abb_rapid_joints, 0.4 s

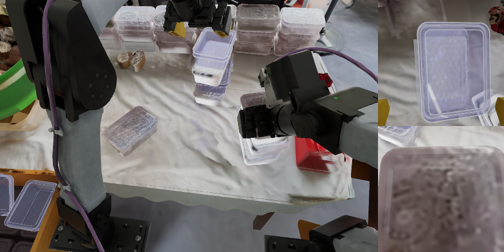R joints 28 62 38 -30 8 11, 263 -118 117, 58 14 -80, 25 -97 1, 83. L joints -21 116 121 -71 6 -11, 435 43 225, 35 -25 -90, -23 -96 18, 93. Camera -85 -8 566, 57 12 -81, 12 -99 -5
T_ROB_R: MoveAbsJ [27.7,62.3,38.1,-29.7,8.3,10.5], vmax, fine, tool0;
T_ROB_R: g_MoveTo 82.7;
T_ROB_L: MoveAbsJ [-21.0,116.2,121.4,-70.7,6.5,-10.8], vmax, fine, tool0;
T_ROB_L: g_MoveTo 93.0;

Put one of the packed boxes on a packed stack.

T_ROB_R: MoveAbsJ [27.7,62.0,37.9,-29.6,8.3,10.5], vmax, fine, tool0;
T_ROB_R: g_MoveTo 61.9;
T_ROB_L: MoveAbsJ [-21.1,116.8,121.9,-71.6,6.6,-11.0], vmax, fine, tool0;
